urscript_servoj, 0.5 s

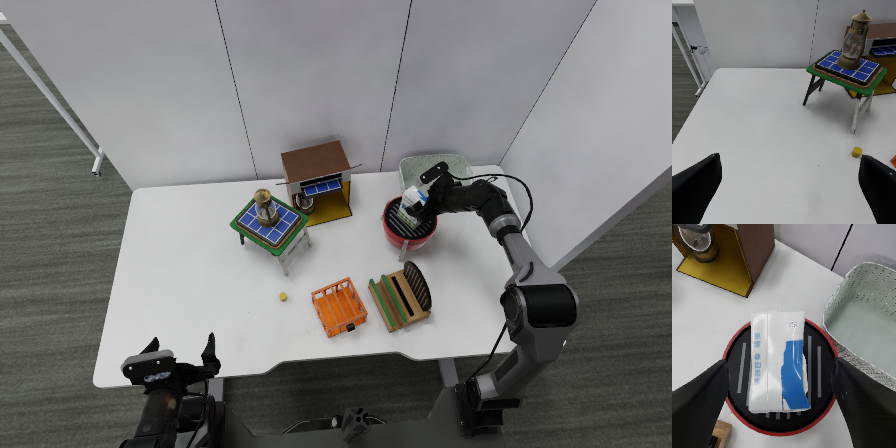R joints 0 101 -78 31 44 -54, 448 -227 200, 51 38 -77, 60 -80 0, 73. L joints 9 0 -28 -5 60 4, 116 303 255, 89 1 -46, 2 -100 1, 100. Camera -97 25 1035, 51 -4 -86, -6 -100 0
servoj([0.0081, 1.7589, -1.3677, 0.5408, 0.7598, -0.9458]) # right
rq_move(68) # right
servoj([0.1589, 0.0022, -0.4941, -0.0792, 1.0434, 0.0641]) # left
rq_move(0) # left

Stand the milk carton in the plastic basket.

servoj([0.0260, 1.7968, -1.3706, 0.5506, 0.7178, -0.9515]) # right
rq_move(71) # right
